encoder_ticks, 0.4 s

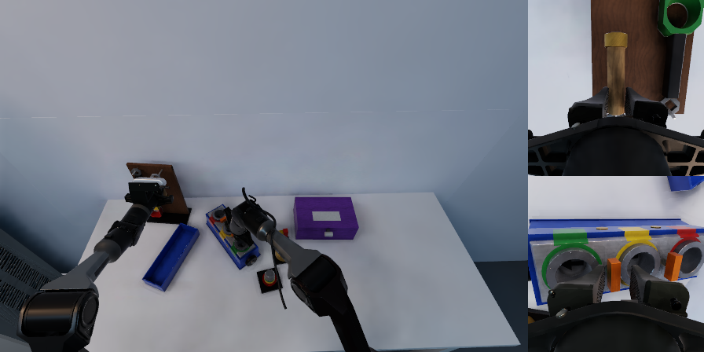R joints 38 128 -111 1 57 90, 415 31 102, 27 21 -94, 74 58 34, 25. L joints 2 98 -60 18 -21 -18, 513 277 244, 96 -9 -25, 9 100 -2, 20. Camera -60 -53 916, 67 -2 -74, -3 -100 0
2482,3509,790,2058,2698,3077,25,2066,3168,1369,2249,1811,1841,20

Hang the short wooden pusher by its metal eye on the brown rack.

2482,3509,789,2058,2698,3077,24,2063,3193,1336,2269,1824,1832,8
